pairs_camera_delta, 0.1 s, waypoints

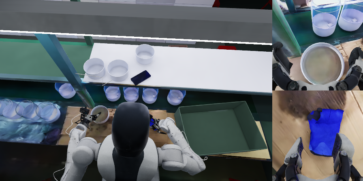R 151 308 1357, -39 18 90, 57 -72 39, 63. L -362 166 1270, 31 -68 66, 95 27 -16, 120. Camera 1404, 0 -49 -87

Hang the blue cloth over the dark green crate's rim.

R: position x=-7 y=+18 z=+24 rotation rx=-0.5 ry=-0.8 rz=-0.2 grip=-25
